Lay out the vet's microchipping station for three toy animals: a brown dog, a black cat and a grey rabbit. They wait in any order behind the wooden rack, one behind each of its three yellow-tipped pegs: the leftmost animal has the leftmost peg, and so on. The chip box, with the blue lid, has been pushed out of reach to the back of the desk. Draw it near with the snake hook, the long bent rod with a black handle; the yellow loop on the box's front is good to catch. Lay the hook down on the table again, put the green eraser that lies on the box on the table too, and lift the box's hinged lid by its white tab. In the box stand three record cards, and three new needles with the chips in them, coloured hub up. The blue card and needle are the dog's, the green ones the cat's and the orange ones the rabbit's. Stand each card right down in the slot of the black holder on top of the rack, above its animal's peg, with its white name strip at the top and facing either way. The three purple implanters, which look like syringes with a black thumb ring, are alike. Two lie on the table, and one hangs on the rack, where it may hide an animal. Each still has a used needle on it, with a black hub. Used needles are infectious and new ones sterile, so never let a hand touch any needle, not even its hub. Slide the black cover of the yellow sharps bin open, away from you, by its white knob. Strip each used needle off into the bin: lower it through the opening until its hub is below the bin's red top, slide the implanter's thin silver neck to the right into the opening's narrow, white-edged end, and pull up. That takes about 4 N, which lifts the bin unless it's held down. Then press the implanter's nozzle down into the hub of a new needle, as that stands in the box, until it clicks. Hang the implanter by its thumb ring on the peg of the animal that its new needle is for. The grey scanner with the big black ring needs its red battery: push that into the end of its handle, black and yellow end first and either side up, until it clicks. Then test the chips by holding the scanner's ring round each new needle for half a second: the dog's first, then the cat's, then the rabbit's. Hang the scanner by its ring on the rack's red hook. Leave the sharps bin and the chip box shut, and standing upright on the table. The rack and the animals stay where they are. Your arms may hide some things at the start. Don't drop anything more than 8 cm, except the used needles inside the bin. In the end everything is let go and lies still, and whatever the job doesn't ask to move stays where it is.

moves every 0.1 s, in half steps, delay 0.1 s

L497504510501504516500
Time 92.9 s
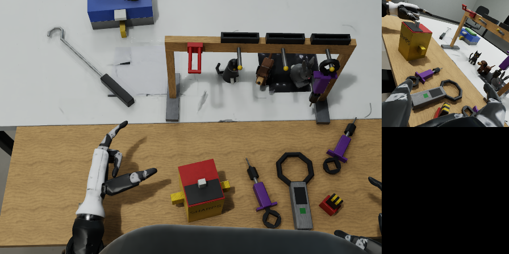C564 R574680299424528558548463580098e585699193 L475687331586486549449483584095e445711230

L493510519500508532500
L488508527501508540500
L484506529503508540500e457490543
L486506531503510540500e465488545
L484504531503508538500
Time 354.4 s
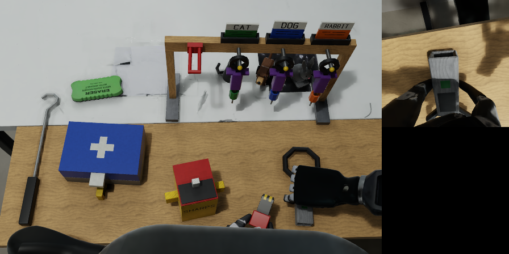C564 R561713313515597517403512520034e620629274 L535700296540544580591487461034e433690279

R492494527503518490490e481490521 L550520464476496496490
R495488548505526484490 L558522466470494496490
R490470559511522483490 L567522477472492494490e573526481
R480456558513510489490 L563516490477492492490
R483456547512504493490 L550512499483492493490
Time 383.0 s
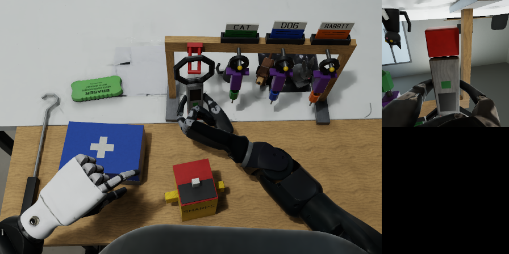C564 R502691362484491598402494484034e573683278 L473667306576554536547416527048e383669243

R502502500496502502527
R500502500498500500521
R500502500500500500506
hold
hold
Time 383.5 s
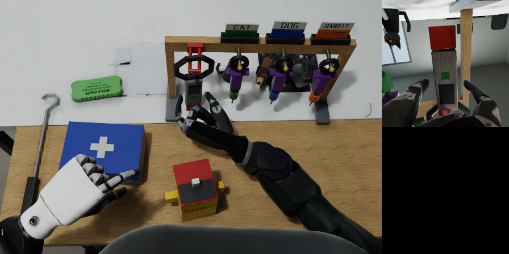C564 R502691362484492598402493484050e571684277 L473667306576554536547416527048e383669243

hold
hold
hold
hold
hold
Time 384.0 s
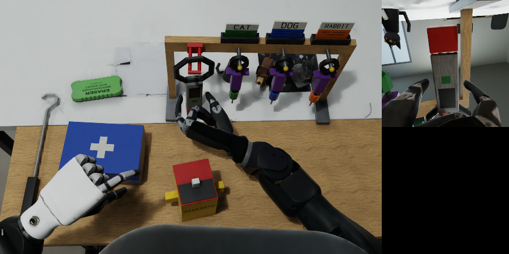C564 R502691362484492598402493484050e572684277 L473667306576554536547416527048e383669243

hold
R505492482
R509484463
R511470455
R515464457
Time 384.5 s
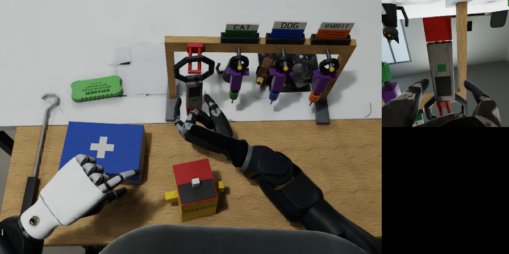C564 R502688357484492598402492484050e576685275 L473667306576554536547416527048e383669243

R513444461
R512432465
R511454479
R507480491
R506502502
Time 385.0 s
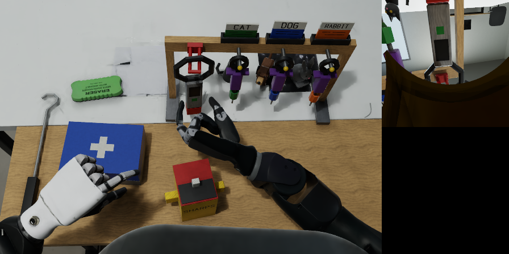C564 R503677350483491598402493483050e584684272 L473667306576554536547416527048e383669243

R504504502
R502504502
hold
hold
hold
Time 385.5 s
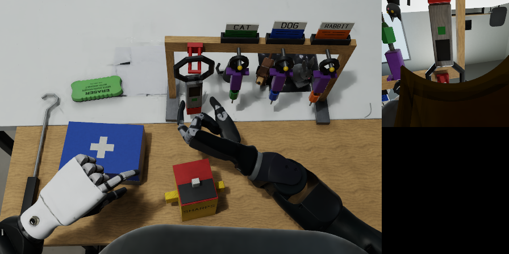C564 R504677350484491598402493483050e584684272 L473667306576554536547416527048e383669243

hold
hold
hold
hold
hold
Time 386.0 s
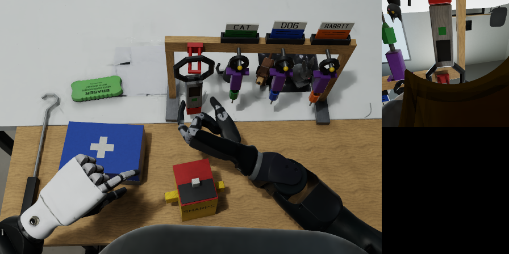C564 R504677350484492598402493483050e584684272 L473667306576554536547416527048e383669243

hold
hold
hold
hold
hold
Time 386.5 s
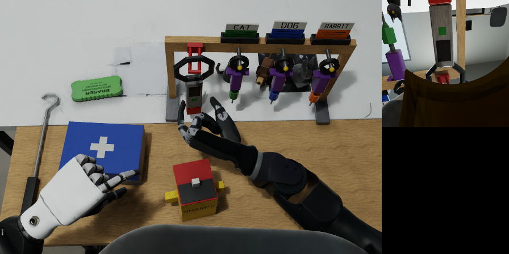C564 R504677350484492598402493483050e584684272 L473667306576554536547416527048e383669243

done
